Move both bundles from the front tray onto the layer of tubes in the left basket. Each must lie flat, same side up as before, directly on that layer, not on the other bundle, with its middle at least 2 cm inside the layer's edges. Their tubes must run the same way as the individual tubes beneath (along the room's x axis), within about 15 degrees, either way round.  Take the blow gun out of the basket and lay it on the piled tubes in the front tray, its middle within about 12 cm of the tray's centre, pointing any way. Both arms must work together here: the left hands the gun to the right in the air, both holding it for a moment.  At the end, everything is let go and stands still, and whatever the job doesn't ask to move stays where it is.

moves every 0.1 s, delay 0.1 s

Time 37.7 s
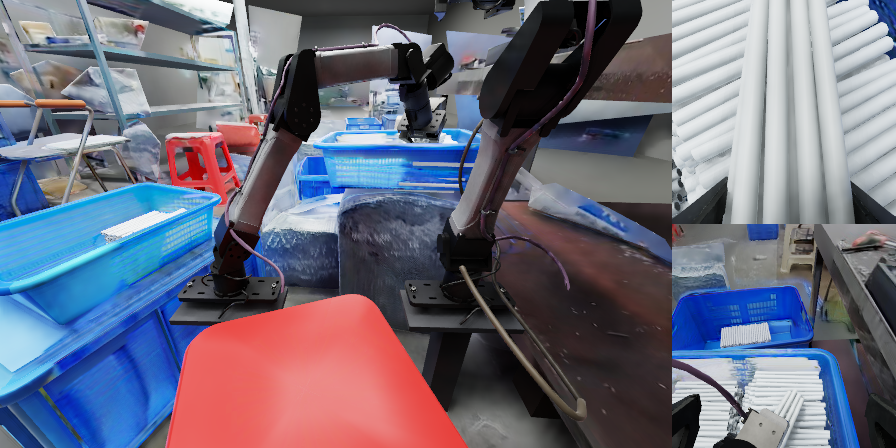C527 R567466426512535593599500487087 L562536435542575552580497440049

L478469494508498496490
L472456491508498495490
L471444491510498492490
L476446494511498492490
L480456497510498494490
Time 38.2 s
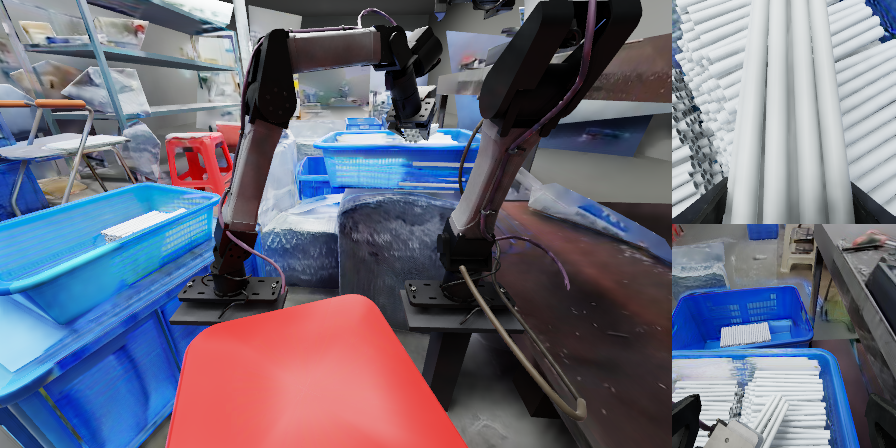C527 R567466426512535593599500487087 L551525429545572553579495439049

L488471501508498496490
L493482504507498498490
L497489506506498500490
L498489507507498499490
L499486508507498498490
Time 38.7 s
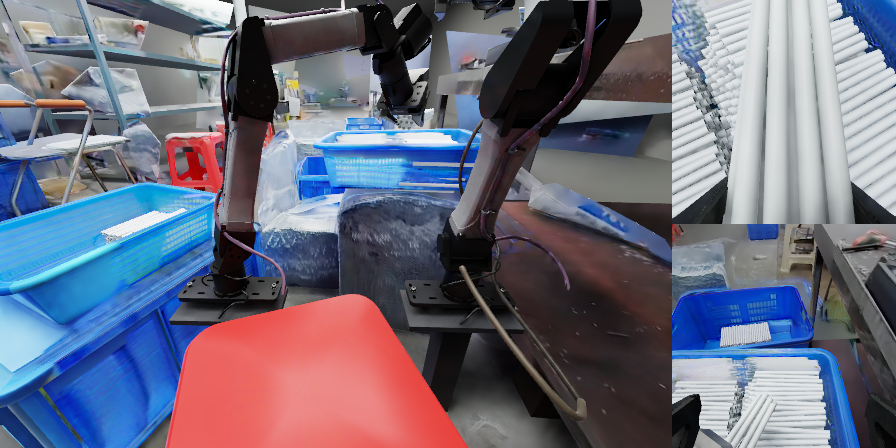C527 R567466426512535593599500487087 L548521427546571554579495439049

L500486508507498498490
L501483509508498497490
L501483509508498497490
L501483509508497497490
L501483509508497497490
L501483509508497497490
L501483509508497497490
L501483509508497497490
L501483509507498497490
L501485507506498497490
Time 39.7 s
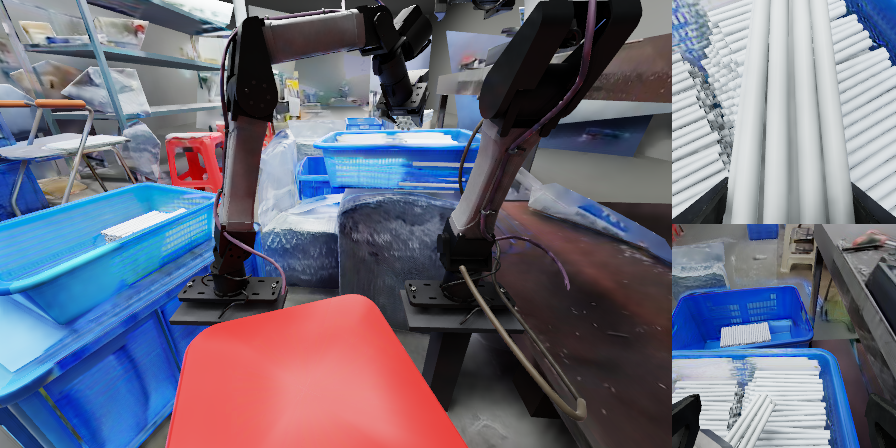C527 R567466426512535593599500487087 L547521427545570555580496440049

L501487504505499497490
L501488503504499497490
L501489503503499498490
L501491503503499498490
L501493502
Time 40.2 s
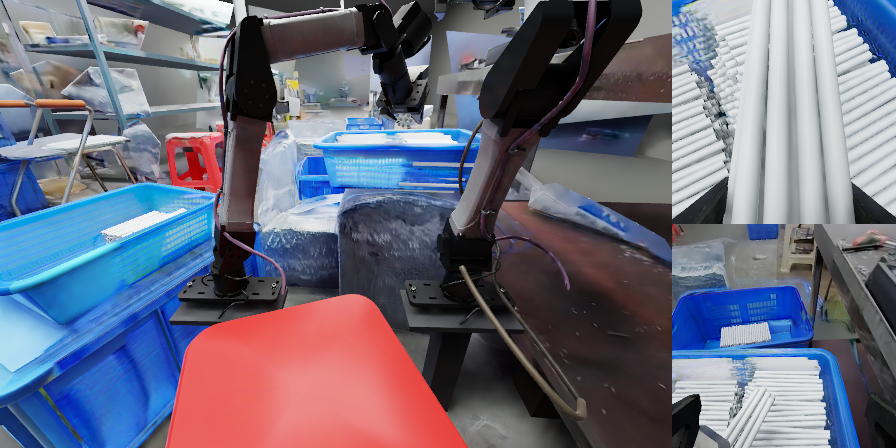C527 R567466426512535593599500487087 L547519428546568557580497440049

L501493502
L501493502
L501493502
L501494502
L501494502
L501494502
L501494502
L501494501
L501494501
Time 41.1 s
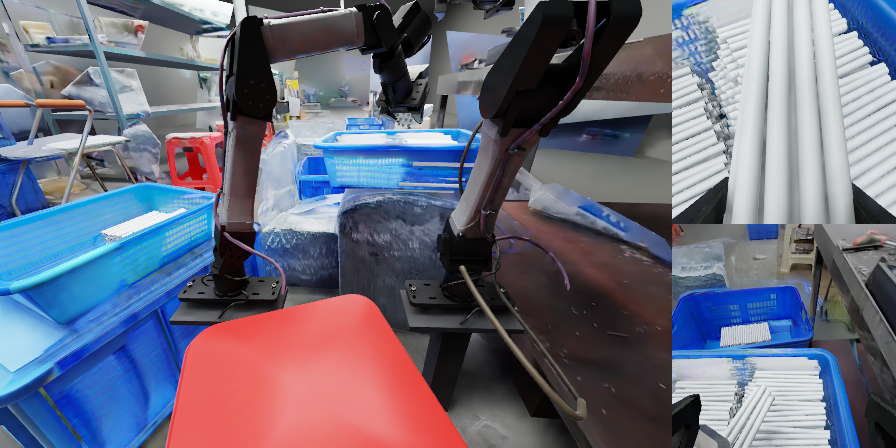C527 R567466426512535593599500487087 L547519429546567558580497441049

L500495501
L500495501
L500496501
L500496500
L500496500
L500496500
L500496500
L500497501
L500497500
L500497500
L500497500
L500497501
L500497501
L488496503
L476495504502501499490
L464496506503502499490
